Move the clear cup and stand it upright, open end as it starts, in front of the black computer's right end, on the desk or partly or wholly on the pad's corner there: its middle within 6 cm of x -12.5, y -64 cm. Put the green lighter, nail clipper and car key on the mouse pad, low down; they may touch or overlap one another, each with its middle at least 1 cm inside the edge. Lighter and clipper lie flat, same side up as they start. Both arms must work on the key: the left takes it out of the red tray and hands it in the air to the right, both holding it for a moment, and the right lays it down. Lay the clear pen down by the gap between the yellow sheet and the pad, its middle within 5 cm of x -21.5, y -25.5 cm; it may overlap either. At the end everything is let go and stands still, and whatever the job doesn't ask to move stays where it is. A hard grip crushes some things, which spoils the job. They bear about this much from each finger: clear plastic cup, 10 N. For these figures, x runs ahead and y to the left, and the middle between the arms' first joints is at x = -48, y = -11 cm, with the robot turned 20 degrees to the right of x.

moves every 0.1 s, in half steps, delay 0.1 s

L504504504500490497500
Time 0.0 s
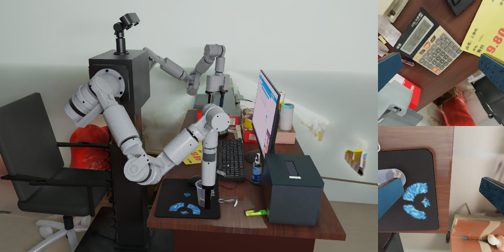C520 R518662505500600501490501400094e470622480 L540640713492600497427492432094e510603753

R494504497 L510506509503482494500
R494504497 L518514516504468490460e486488539
R497504500 L524520522504456487460e481486550
R496504499 L528524531505448486460
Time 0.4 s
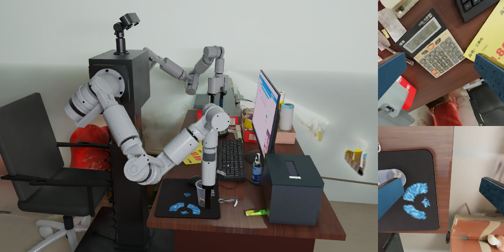C520 R518662505500600501490501400094e470622480 L544644717500600498449498414063e508604756

R497504497 L533526533506440484460
L533528533505440483469
L531528531505440483483e481512521
L530530533506440484494e485510516
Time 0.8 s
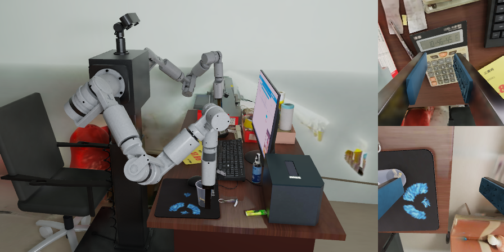C520 R518662505500600501490501400094e470622480 L550650722510599504489505401029e505608759

L531530534508440483500
L529532537508440480500
L526534537508442480500
L520540543512442478500
